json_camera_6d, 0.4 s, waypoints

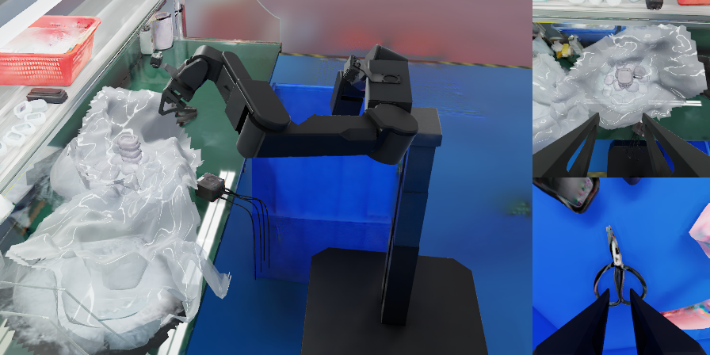R 278 39 2526, 2 83 56, 38 -52 76, 29. L -261 -188 1598, -64 58 51, 12 -57 81, 61. Camera 1107, 0 -83 -56
{"right": {"position": [0.278, 0.039, 2.526], "rotation": [-0.923, -0.197, 0.329, 0.383, -0.521, 0.763], "gripper": 0.029}, "left": {"position": [-0.261, -0.188, 1.598], "rotation": [-0.762, -0.578, -0.292, 0.123, -0.572, 0.811], "gripper": 0.061}}

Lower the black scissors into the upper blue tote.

{"right": {"position": [0.282, -0.046, 2.459], "rotation": [-0.924, -0.258, 0.283, 0.379, -0.515, 0.769], "gripper": 0.030}, "left": {"position": [-0.261, -0.188, 1.599], "rotation": [-0.762, -0.578, -0.291, 0.124, -0.572, 0.811], "gripper": 0.062}}
